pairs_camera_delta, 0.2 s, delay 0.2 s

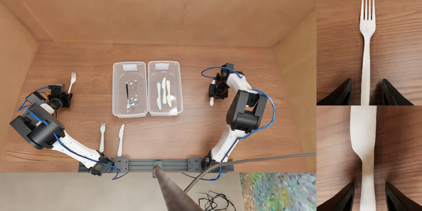R 329 -55 968, -5 32 95, 98 19 -1, 39. L -525 -65 933, 7 -51 86, 99 14 0, 37. Camera 899, 4 -32 -95

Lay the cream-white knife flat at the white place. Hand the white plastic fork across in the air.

R: position x=-3 y=+3 z=+3 rotation rx=-0.4 ry=-0.2 rz=-0.6 grip=-39 | L: position x=-1 y=+6 z=+4 rotation rx=-0.9 ry=+0.7 rz=-0.3 grip=-37
